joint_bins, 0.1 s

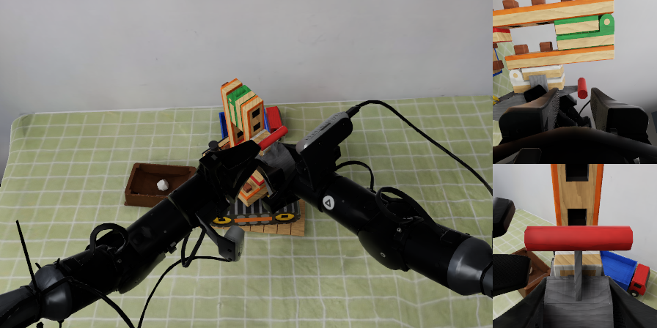R joints 39 83 -43 -3 -18 6, 332 -14 230, 70 63 -33, 67 -74 0, 41. L joints -36 79 -33 11 -43 86, 302 18 276, 70 -72 -2, -6 -8 99, 35. Camera 13 -3 711, 54 5 -84, 1 -100 -5

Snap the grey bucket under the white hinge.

128 128 128 128 128 128 87 127 130 126 127 129 129 87
